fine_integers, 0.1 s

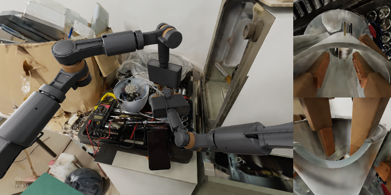R 626 174 73, 86 48 -17, 48 -88 0, 63. L 631 174 75, 5 -1 -100, -18 -98 0, 29. Base. Head 24 43. Camera 140 23 506, 66 34 -67, 39 -92 -7
62631,17420,7293,-21101,-5434,-17843,6250,63096,17435,7458,31204,-2865,746,2914,0,0,0,4201,7592

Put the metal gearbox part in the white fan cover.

62633,17407,7307,-21109,-5427,-17842,6002,62967,17569,8232,31249,-2874,731,2816,0,0,0,4189,7591
